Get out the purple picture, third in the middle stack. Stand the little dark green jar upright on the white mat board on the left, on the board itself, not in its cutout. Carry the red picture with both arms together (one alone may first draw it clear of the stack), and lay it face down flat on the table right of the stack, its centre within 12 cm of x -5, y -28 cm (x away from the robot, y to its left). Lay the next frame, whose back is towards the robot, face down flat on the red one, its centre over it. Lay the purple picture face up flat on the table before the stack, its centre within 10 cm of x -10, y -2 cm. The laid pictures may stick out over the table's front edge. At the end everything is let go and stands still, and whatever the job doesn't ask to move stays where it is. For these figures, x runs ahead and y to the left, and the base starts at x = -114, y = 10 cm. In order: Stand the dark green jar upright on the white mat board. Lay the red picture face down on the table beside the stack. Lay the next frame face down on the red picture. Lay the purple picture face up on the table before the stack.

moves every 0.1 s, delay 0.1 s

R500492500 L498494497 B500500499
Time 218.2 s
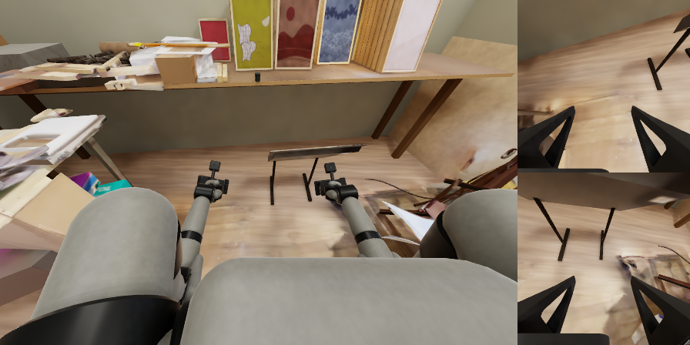C546 R585658382511566574598481502089e574604266 L447656384490565575598519496089e454604265

R502482501 L496487496
R503463502 L492474490501500498495
R505452502500500499500 L486466484501500498495
R506442503500500498495 L482461481501500499494
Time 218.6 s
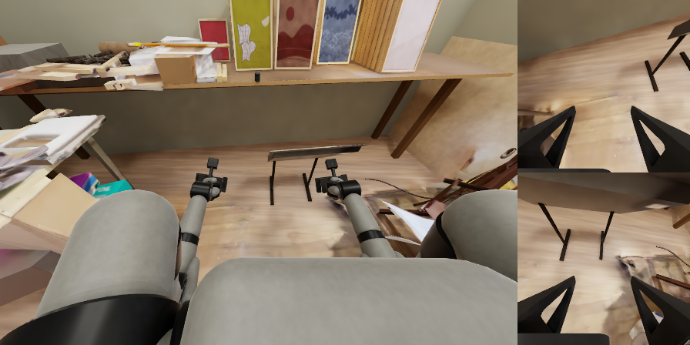C546 R583648382511568573598481503089e576604265 L445646381492564577598517497084e451605261

R508440503500501498495 L484461480500501498500
R507435504501501498495e505493512 L484461479
R507436503e505491515 L484459480500500498500
R506437503500501499500 L486460480501500498494
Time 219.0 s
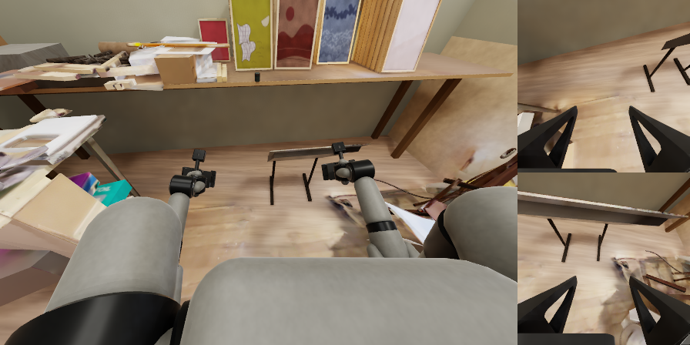C546 R585629381513569572598479502084e579601268 L439632374493563577599515497081e446604255

R505438504 L486459481501500498494
R504435504501500499500 L487460480500501498494
R505435503 L487458481500501498500
R504436503500499499495 L487458481501501498500
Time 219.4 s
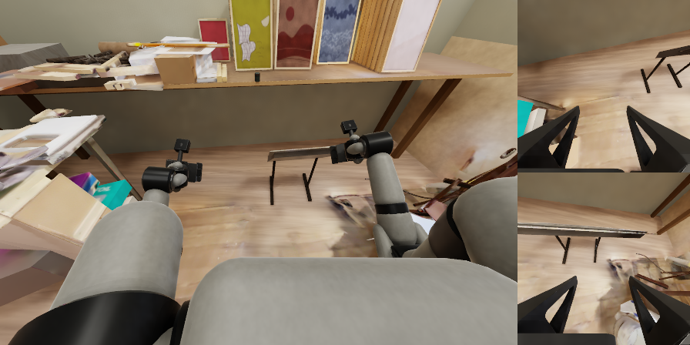C546 R587606382515569570597478502083e582595275 L432614367495562578599511497074e442603251

R505436503500500499495 L487459481
R505434503501500499495 L487459481500501498494
R511434502502500497500e525448512 L488458482501501497494
R512453500500502497500 L493471489
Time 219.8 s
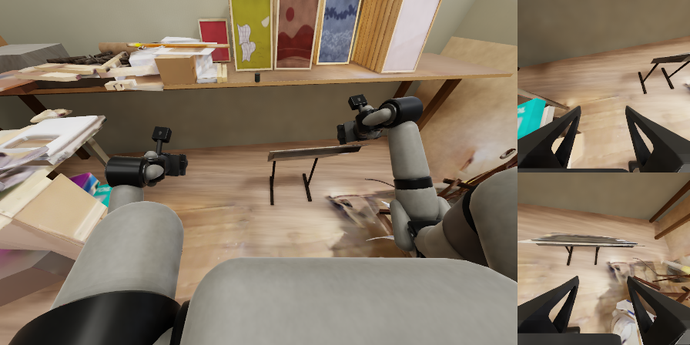C546 R586585382512570571597478504077e589584283 L426599359498561579600508497069e439600249

R508454501501500498500 L493470488e491465486
R503470498498502499500 L497480492e491465484
R506459500500500499500 L487467489501499500500
R505468500500501499500 L494478493
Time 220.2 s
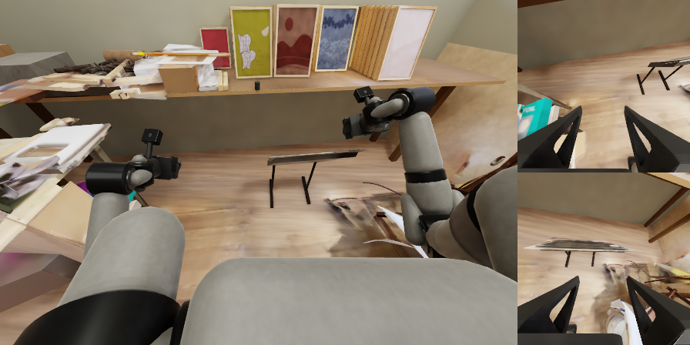C546 R589579383514569571597476504076e593579284 L424597356499560580600507496067e437598244

R503479499498503499500 L495487495
R505468500500501499500 L497479492500501499494e496466486
R502473499498502500500 L493481491499500499494e495464485
R505458501500500499500 L487468490
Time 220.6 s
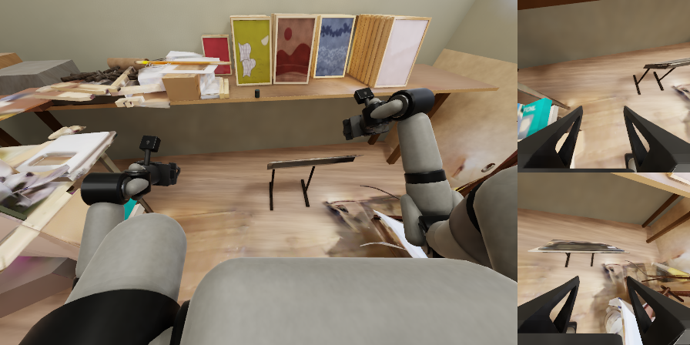C545 R588579386514569571597476504076e592579287 L421600355501559581600504496063e436598242

R504467500498503499500 L494478493
R505456501501500498495 L490469489501500499500
R504468500499501499495 L496479492
R502480498497503499500 L495486496e499465486
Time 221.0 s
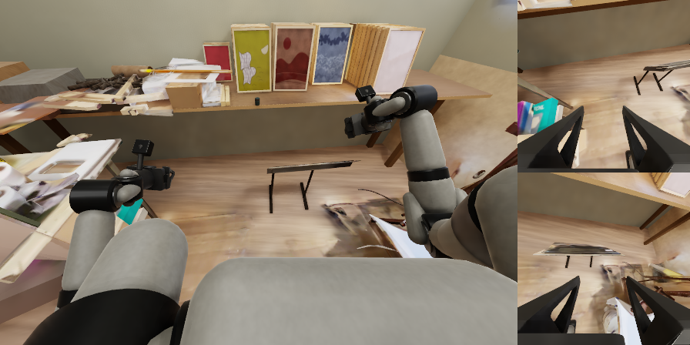C546 R591578382515569571597475505072e594578283 L418601347500558582600505496061e436597233

R503468500499501499500 L495479492499500498500e497463486
R500472499498502500500 L493480491
R504458501500500499500 L489468489500500500495
R504467499498503499500 L496478493501501499495
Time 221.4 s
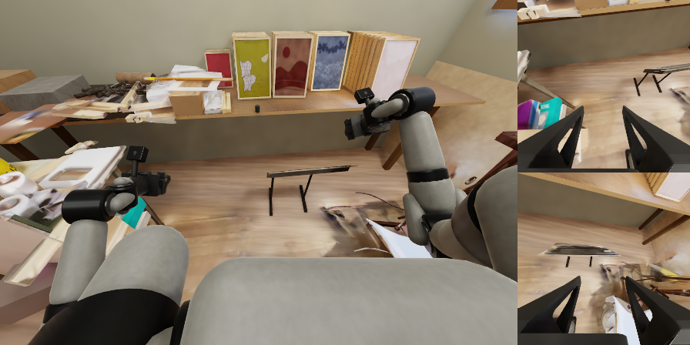C544 R585574386514570570597475505072e590571288 L412598348501558581600503497060e432590232

R506457501500500498500 L490469488501499499500
R504468500499501499500 L495480492
R502480499498503499500 L495486496e498463489
R503470500499501499500 L496481493500500498500e497461487
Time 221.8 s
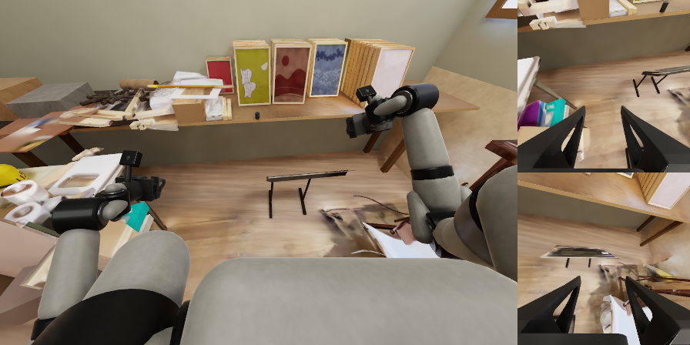C545 R592578386516569570596473505072e596575287 L414605346502557582600503496056e437595228

R500476498497502500500 L494483491
R505461500500500499500 L490470490
R503469499499503499500 L495480493
R503472499499503499500 L494481494500500499500
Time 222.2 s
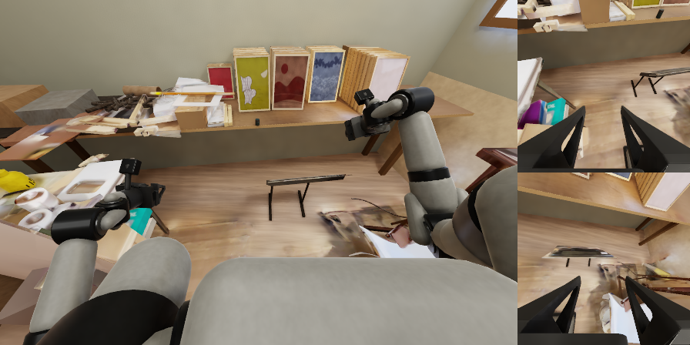C546 R588582382517571569596473504072e590579283 L407612340503556582600501496056e431596221

R503473500499503499500 L496484495
R502481500 L496487495
R501488500 L498492498
R500497499 L500498500
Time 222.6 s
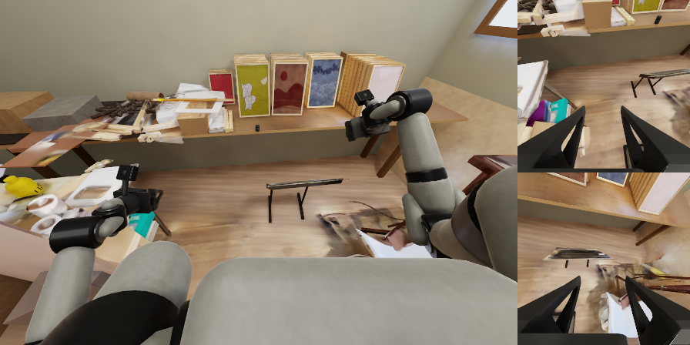C545 R593582387518570569596473503072e595579288 L411614342503556583600500496056e438595223

hold
hold
R501498500
R501498500
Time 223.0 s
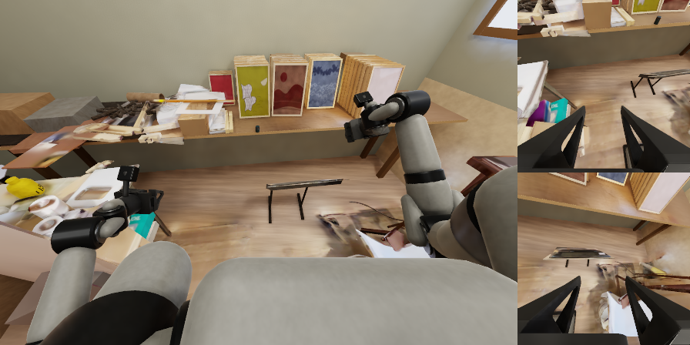C546 R592584384518571568596473502072e594579286 L410615340504556582600500495056e437595221

R501498500
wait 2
B504498499
B509495498
B513493498
B516491498
B517490498
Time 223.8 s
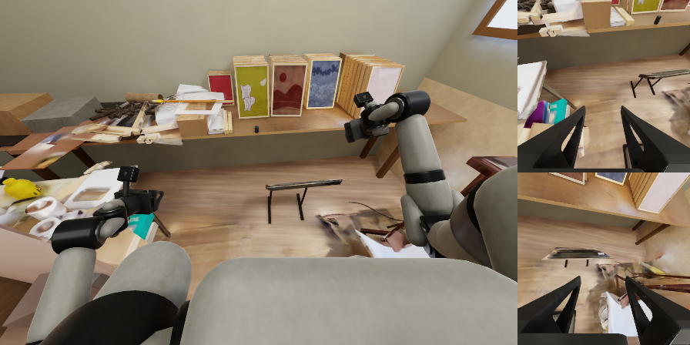C546 R594584384519571568596473502072e595580285 L412616340504557582600500495056e438595221

B517490498
B517490498
B517490498
B517490498
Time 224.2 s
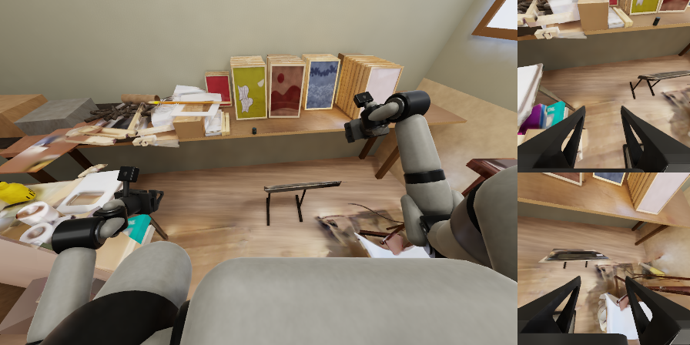C545 R593583387518571568596473504072e595579288 L411615340502557582600500497056e439594221

B517490498
B517490498
B517490498
B517489498
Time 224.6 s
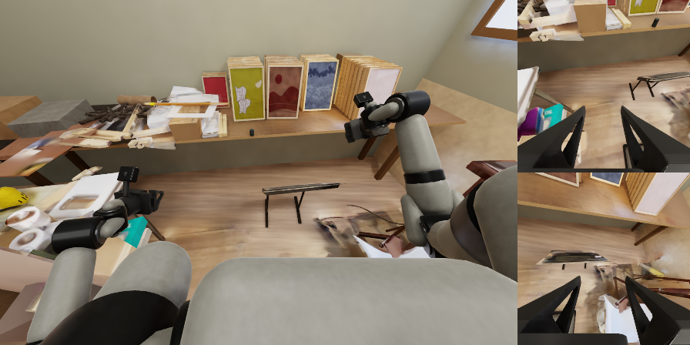C546 R591586383519571568596473502072e592582284 L409618339504557582600500496056e435597220

B517489498
B517489498
B517490498
B517490498
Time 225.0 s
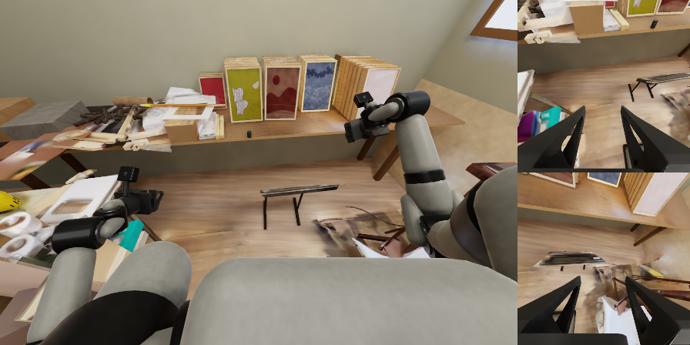C546 R591587381519571568596473502072e591582282 L408618337504557582600500495056e435598217

B516490498
B516490498
B516490498
B517490498
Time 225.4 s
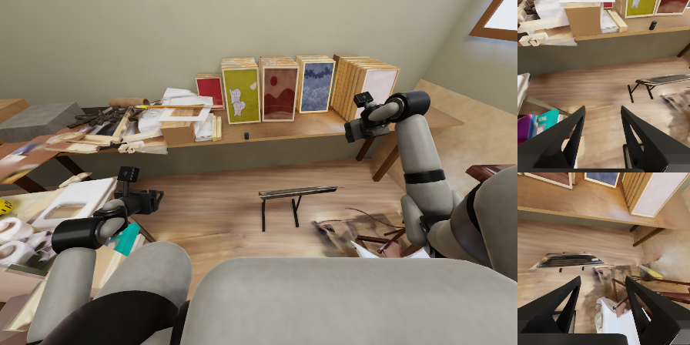C545 R592585384519571568596473502072e592581285 L409617341504557582600500495056e435596221

B517490498
B517490499
B517490498
B517490498
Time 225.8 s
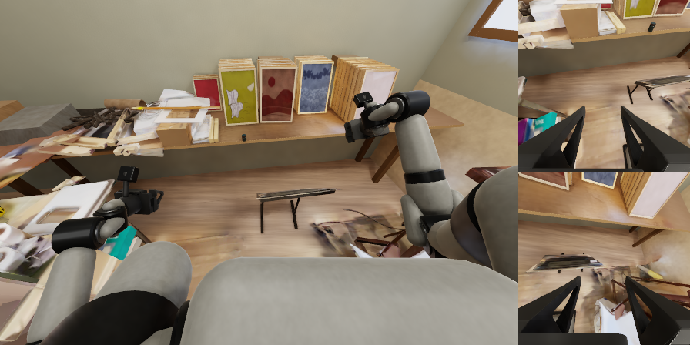C546 R592585386519571568596473502072e592580287 L409616343504557582600500495056e435596223

B517490498
B517490498
B517490498
B517490498
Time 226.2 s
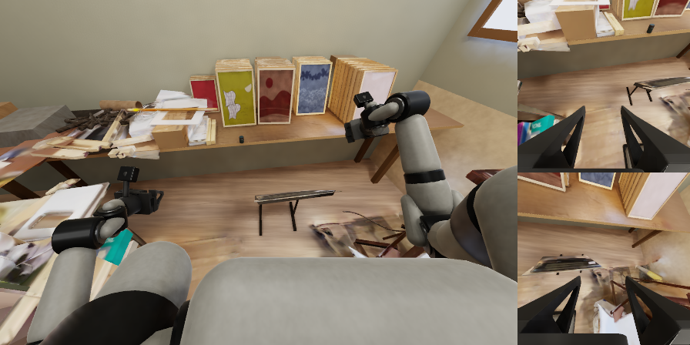C546 R589586388519571568596473502072e590582289 L407618344504557582600500495056e433597225

B517490498
B517490498
B517490498
B517490498
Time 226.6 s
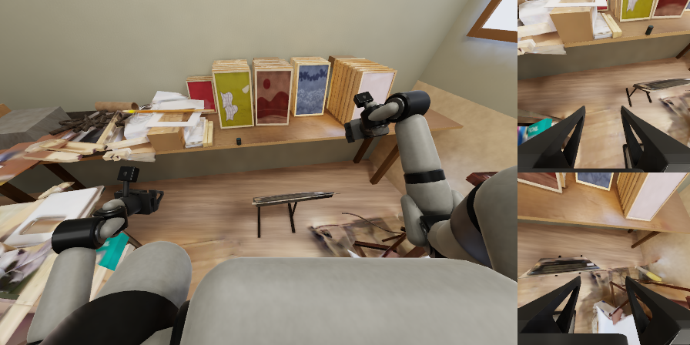C546 R592587383519571568596473502072e592582284 L409618339504557582600500495056e436597219

B517490498
B517490498
B517490498
B517490498
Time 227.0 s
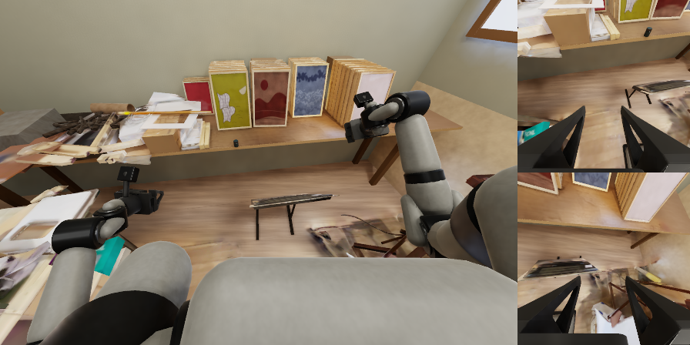C546 R592584386518571568596473503072e594580287 L410616340503557582600500497056e438595220

B517490498
B517490498
B517490498
B517490498
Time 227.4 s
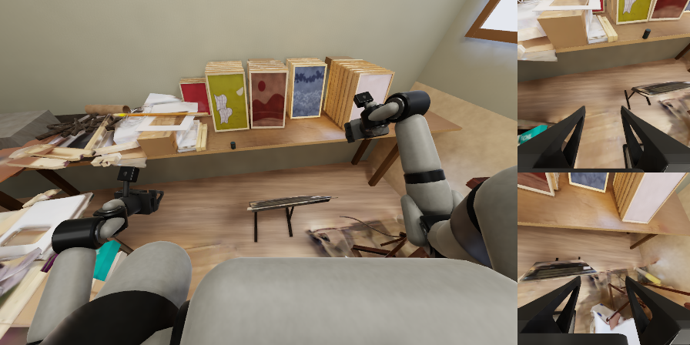C545 R592583385519571568596473502072e593579286 L409615340504557582600500496056e436594221

B517490498
B517489498
B517489498
B517489498
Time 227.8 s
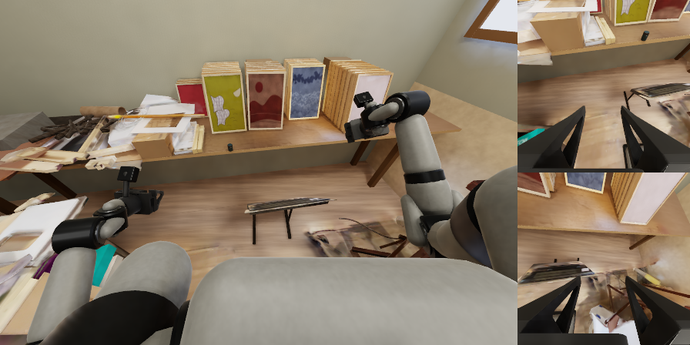C545 R595584385519571568596473502072e596579286 L412615341504557582600500496056e439595221

B517490498
B517490498
B517490498
B516490498
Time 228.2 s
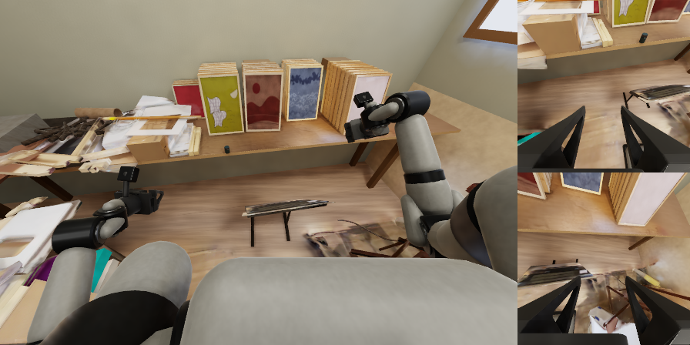C545 R593584385519571568596473502072e594580287 L410616341504557582600500496056e437595222

B516490498
B516490498
B517490498
B517490498
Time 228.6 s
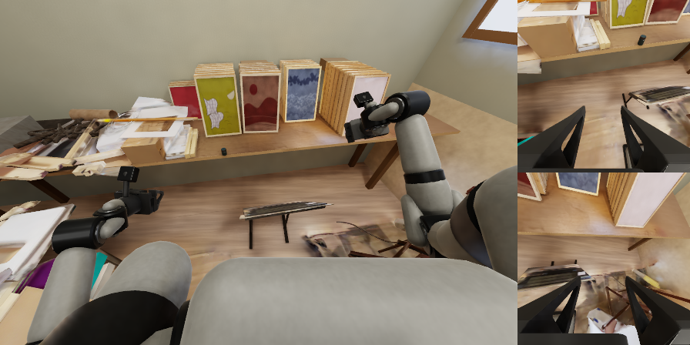C545 R595585385519571568596473502072e596581286 L412617341504557582600500496056e439596221

B517490498
B517490498
B517490498
B517490498
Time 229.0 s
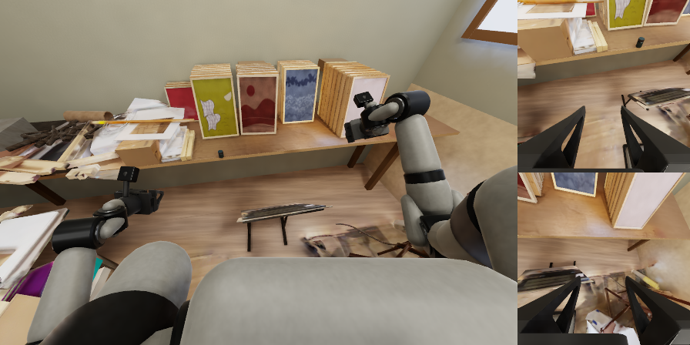C545 R589583384519571568596473502072e590578285 L406615339504557582600500496056e433594220

B517490498
B517490499
B517490498
B517490498
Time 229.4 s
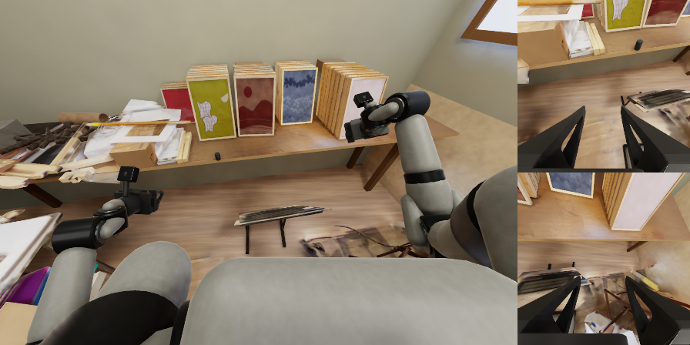C545 R593582385519571568596473502072e594578286 L411614342504557582600500495056e437593222

B517490498
B517490498
B517490498
B517490498
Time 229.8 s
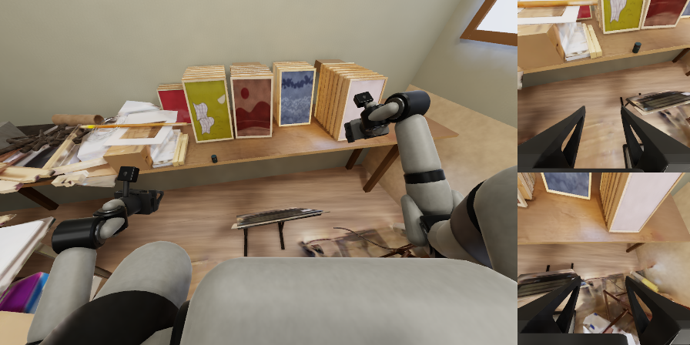C546 R588587382519571568596473502072e589582283 L405618338504557582600500496056e432598218

B517490498
B517490498
B517490498
B517490498
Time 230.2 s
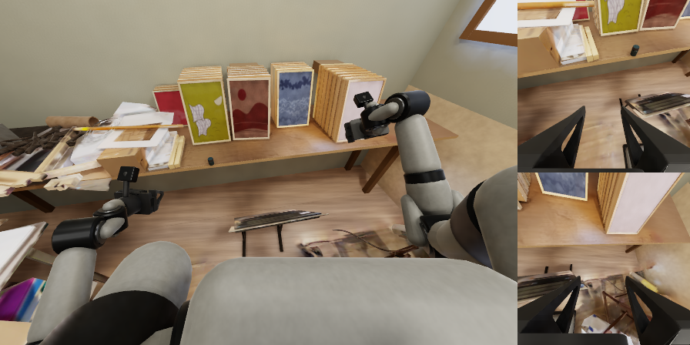C546 R590582380518571568596473503072e592578281 L408614335503557582600500496056e435593216

B517490498
B517490498
B517490498
B517490498
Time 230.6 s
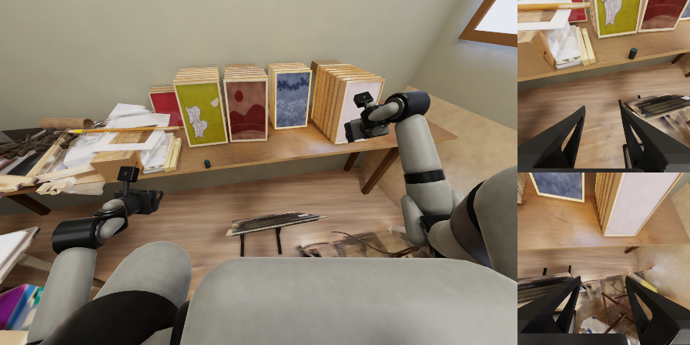C545 R592584385519571568596473502072e592580286 L409616341504557582600500495056e435595222

B517490498
B517490498
B517490498
B517490498
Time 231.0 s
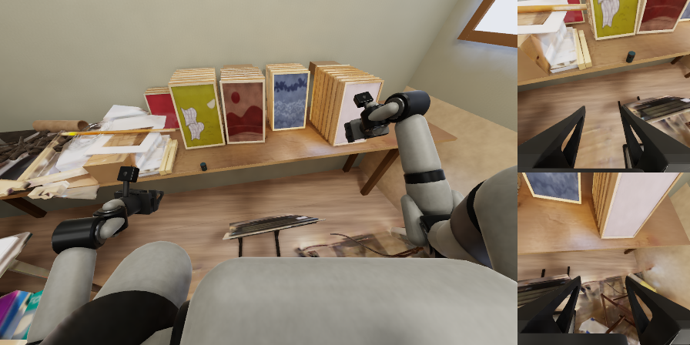C546 R593586382519571568596473502072e593581283 L410617339504557582600500495056e436597219

B517490498
B517490498
B517490498
B517490498
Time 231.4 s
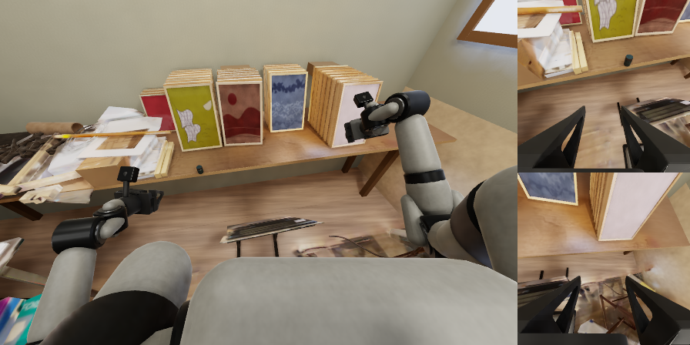C545 R594582384519571568596473502072e594578286 L411614341504557582600500495056e437593222

B517490499
B517490499
B517490498
B517490498
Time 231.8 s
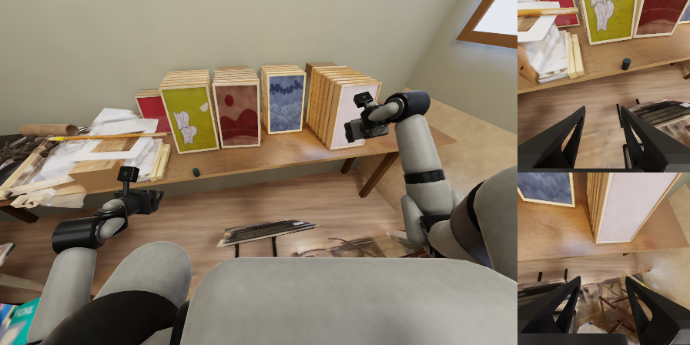C545 R593585385518571568596473503072e594580286 L411616340503557582600500496056e438596221

B516490498
B516490498
B516490498
B517490498
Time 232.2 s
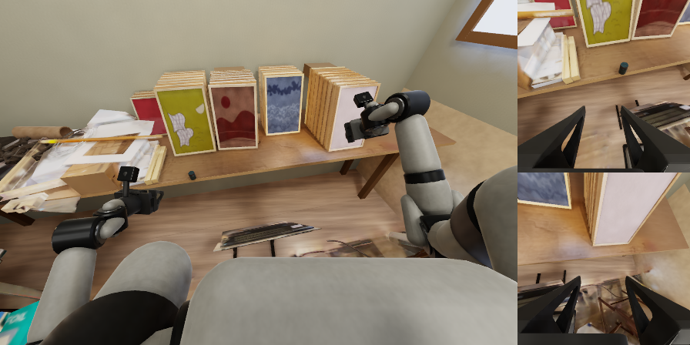C545 R587583386519571568596473502072e588579287 L405615342504557582600500496056e431594222

B517490498
B517489498
B517489498
B517490498
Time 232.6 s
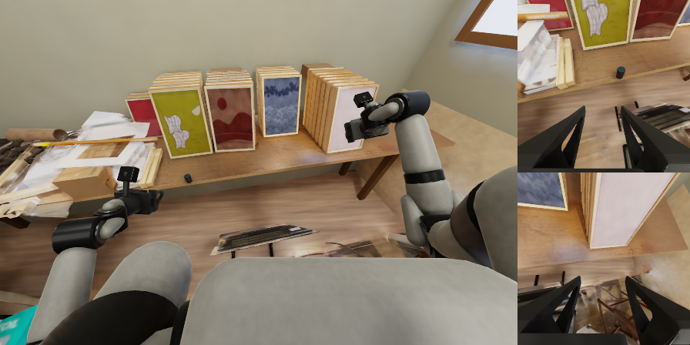C546 R592587383518571568596473503072e594583284 L410619337503557582600500497056e438598218

B517490498
B517490498
B517490498
B517490498
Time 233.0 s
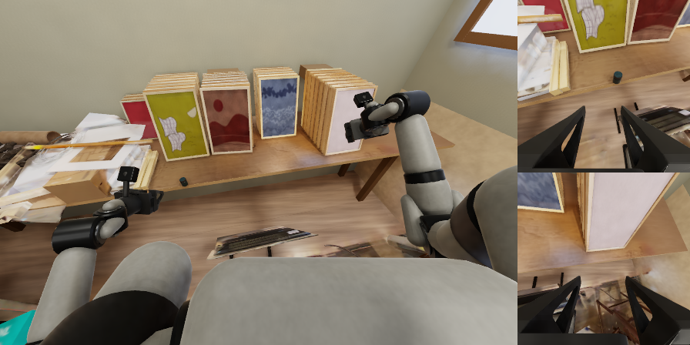C545 R593585386519571568596473502072e593581287 L410617343504557582600500495056e436596223

B517490498
B517490498
B517490498
B517490498
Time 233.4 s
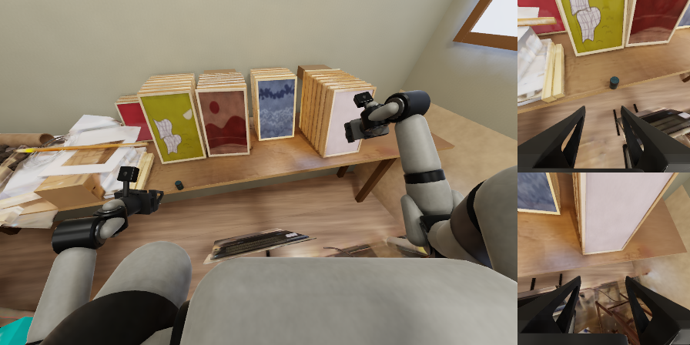C546 R591583378519571568596473502072e592578279 L409614335504557582600500495056e434593216

B517490498
B517490498
B517490498
B517490498
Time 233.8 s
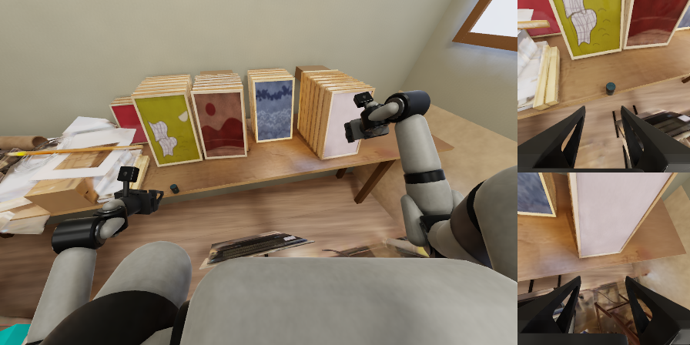C545 R592583383519571568596473502072e593578285 L409614340504557582600500495056e436594220

B517490498
B517490498
B517490498
B517490498
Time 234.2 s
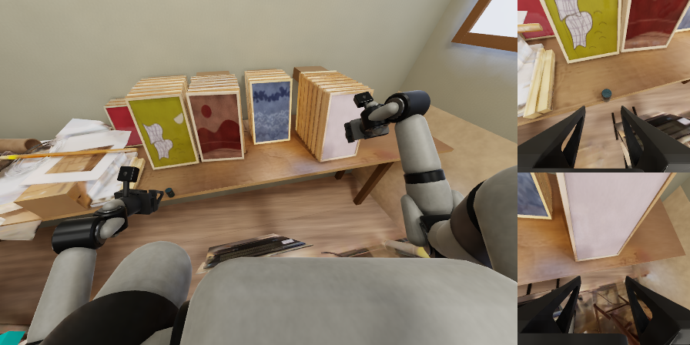C545 R595584385520571568596473501072e595580286 L412616343505557582600500494056e438595223

B513492499
B508495499
B504497499
hold
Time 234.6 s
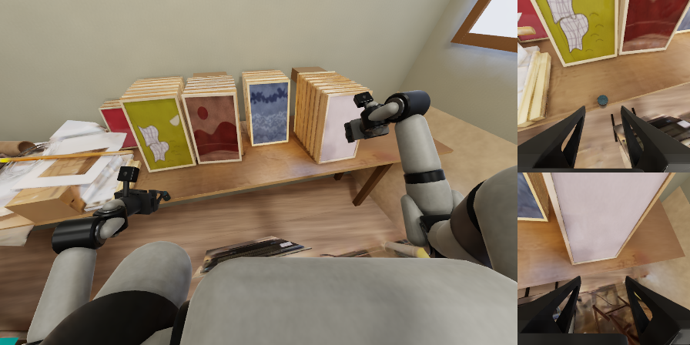C545 R591585382519571568596473502072e591580283 L408616339504557582600500495056e434596219

hold
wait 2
L500504501
L500509503
L499520506
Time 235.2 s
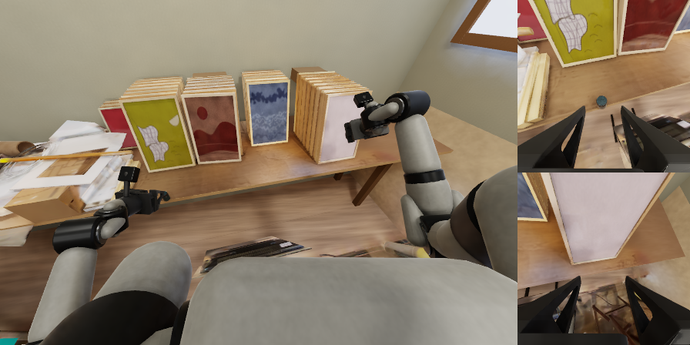C545 R591585382519571568596472502072e591580283 L409618340505556582600499494056e434596220

L496527508
L497527510500498500500
L497521514
L498514516
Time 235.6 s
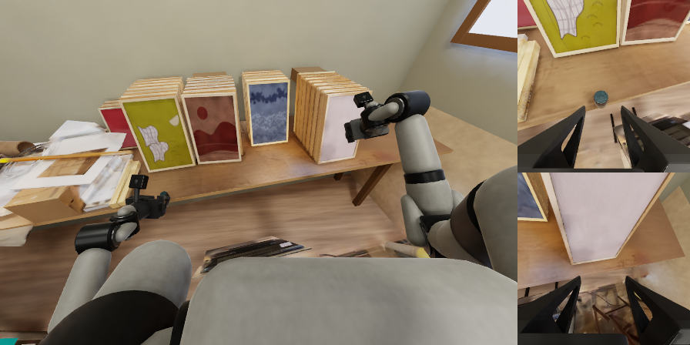C545 R591585382519571568596473502072e591580283 L409630343504557582600499496056e434597222

L497511515
L497506512
L498503509
L498501505500500501460
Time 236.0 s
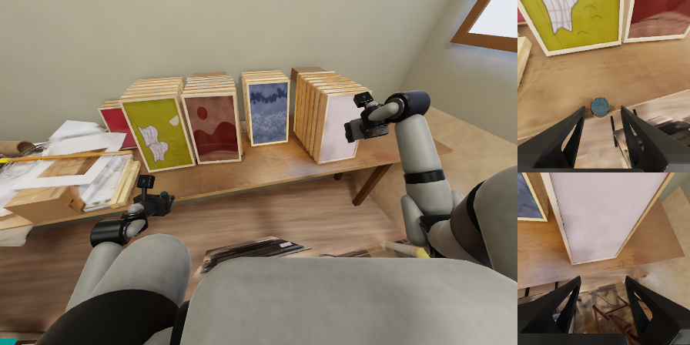C545 R591585382519571568596473502072e591580283 L408633347504557582600499496056e433597226

L499500502500500500460
L498499501500499500460
L498499500500499500476
L498500500500500500476
